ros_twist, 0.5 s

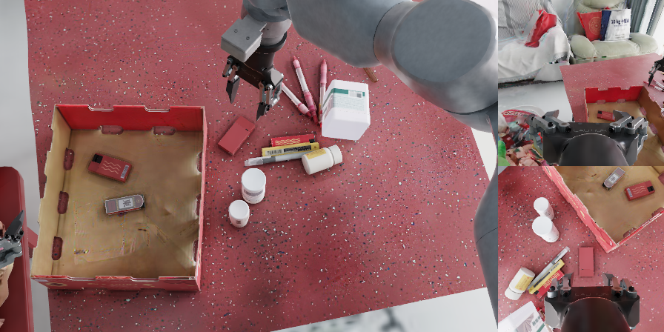R 579 -72 70, -15 18 -97, 74 67 1, 55. L 419 314 236, 79 -24 -57, -28 -96 1, 101. Camera 108 16 1035, 35 -7 -93, -19 -98 0

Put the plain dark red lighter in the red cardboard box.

right_twist: {linear: {x: -0.019, y: 0.022, z: -0.094}, angular: {x: -0.01, y: 0.01, z: 0.04}}
right_gripper: {position: 0.056}
left_twist: {linear: {x: 0.000, y: 0.000, z: 0.000}, angular: {x: 0.00, y: 0.00, z: 0.00}}
left_gripper: {position: 0.101}
